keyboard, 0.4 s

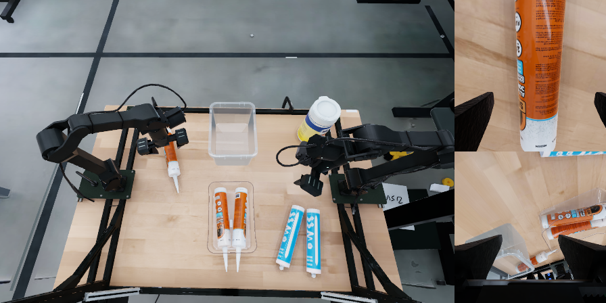R 235 701 235, -41 91 0, -37 -17 -91, 79. L -242 837 376, 1 100 0, 96 -1 27, 79. Camera 920, 0 92 40, 100 0 0

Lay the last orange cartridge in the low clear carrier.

L> f10 s1
